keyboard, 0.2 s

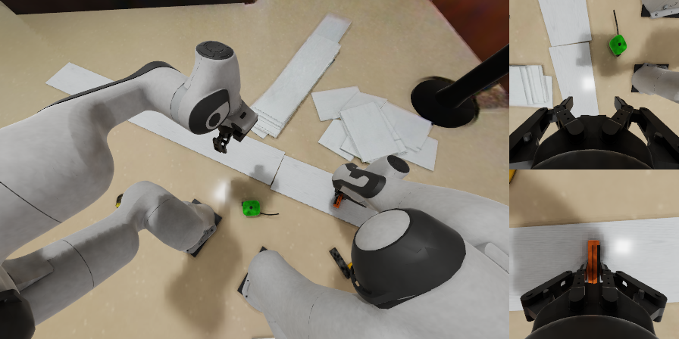R 415 791 141, -7 99 -12, -89 0 46, 24. L -86 543 297, -4 100 -5, -55 -6 -84, 85. Camera 830, 0 94 33, 100 0 0

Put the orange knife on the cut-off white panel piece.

R> f1 x24
